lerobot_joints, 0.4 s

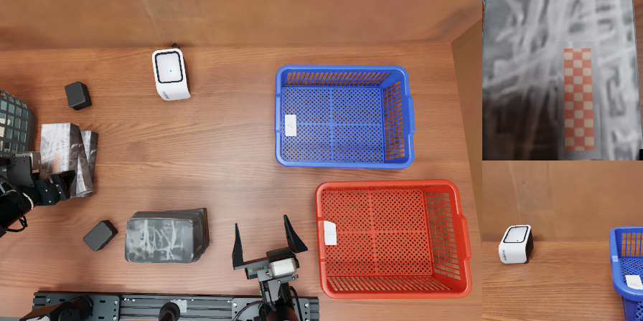R joints -2 2 0 -2 -12 6, 242 -218 194, 98 20 0, 20 -97 -11, 97. L joints 13 84 46 -19 4 7, 347 305 93, 56 2 -83, 5 -100 1, 71. Camera 305 -196 699, 13 4 -99, 1 -100 -4
{"right_j1.pos": -1.5, "right_j2.pos": 1.7, "right_j3.pos": 0.5, "right_j4.pos": -1.6, "right_j5.pos": -12.4, "right_j6.pos": 5.9, "right_grip.pos": 99, "left_j1.pos": 13.4, "left_j2.pos": 84.0, "left_j3.pos": 45.8, "left_j4.pos": -19.2, "left_j5.pos": 4.0, "left_j6.pos": 7.2, "left_grip.pos": 73}

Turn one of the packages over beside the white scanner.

{"right_j1.pos": 0.9, "right_j2.pos": 23.3, "right_j3.pos": 3.2, "right_j4.pos": 12.4, "right_j5.pos": -15.8, "right_j6.pos": 16.0, "right_grip.pos": 99, "left_j1.pos": 12.5, "left_j2.pos": 79.1, "left_j3.pos": 49.9, "left_j4.pos": -25.6, "left_j5.pos": 6.5, "left_j6.pos": 2.6, "left_grip.pos": 32}
